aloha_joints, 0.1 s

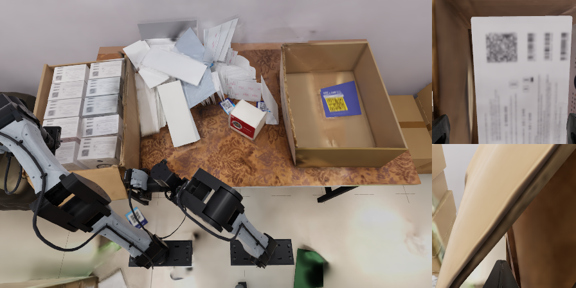R joints 55 124 52 60 -35 -9, 215 298 84, 0 98 -18, 100 1 3, 0. L joints 43 117 120 -81 -11 -53, 289 492 204, 1 29 -96, 99 13 5, 85. Camera 15 -30 881, 41 1 -91, -1 -100 -1
[0.759, 2.038, 2.102, -1.417, -0.199, -0.921, 0.86, 0.951, 2.173, 0.901, 1.052, -0.609, -0.151, 0.00]

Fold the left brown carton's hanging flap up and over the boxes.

[0.793, 1.725, 1.899, -1.308, -0.156, -0.925, 0.85, 1.064, 1.975, 0.783, 0.981, -0.455, -0.125, 0.00]
